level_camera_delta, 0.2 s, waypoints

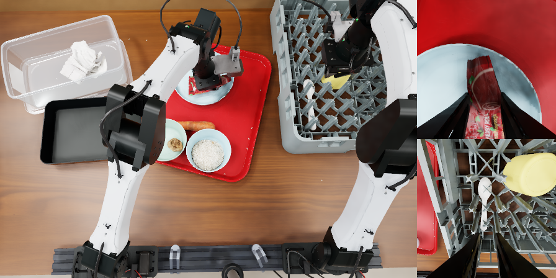R 307 629 371, 0 100 -2, 100 0 1, 22. L 17 755 416, 28 95 9, 17 4 -99, 38. Camera 789, 0 95 30, 100 0 0

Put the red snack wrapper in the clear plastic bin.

R500500500500500500501 L508448516507500497498
